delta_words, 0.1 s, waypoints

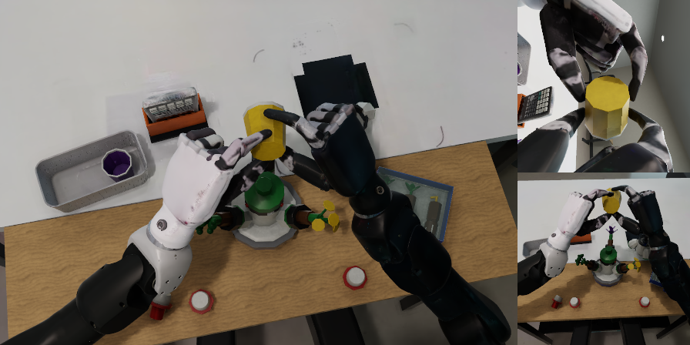R 13 652 297, -90 4 43, 4 -98 19, 47, tips 1 88 169, 0 151 180, -12 94 122, -29 102 125, -46 105 121. L 7 645 269, 83 12 55, 1 -98 19, 40, tips -3 101 159, -3 164 162, 11 110 106, 31 106 108, 49 108 108. Camera 1005, 0 94 35, 100 0 0

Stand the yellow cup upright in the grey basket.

R left 1 up 1 near 1 tipaway 1 close 47t500499500 L right 0 tipaway 0 open 16t500499500i500500500r500500500
